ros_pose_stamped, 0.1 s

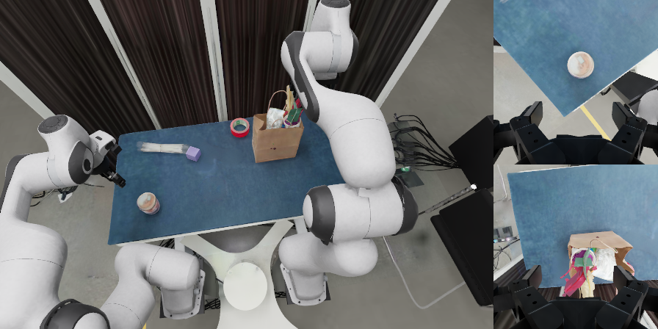R 496 -288 489, 1 0 -100, 3 100 0, 85. L 307 427 350, 0 1 -100, -59 -81 0, 82. Camera -133 -22 1202, 47 -3 -88, -9 -100 -2
right_pose: {position: {x: 0.4960, y: -0.2878, z: 0.4887}, orientation: {x: 0.015, y: 1.000, z: 0.000, w: 0.006}}
right_gripper: {position: 0.0849}
left_pose: {position: {x: 0.3070, y: 0.4269, z: 0.3497}, orientation: {x: -0.951, y: 0.308, z: 0.001, w: 0.003}}
left_gripper: {position: 0.0821}

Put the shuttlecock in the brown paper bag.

finished: true
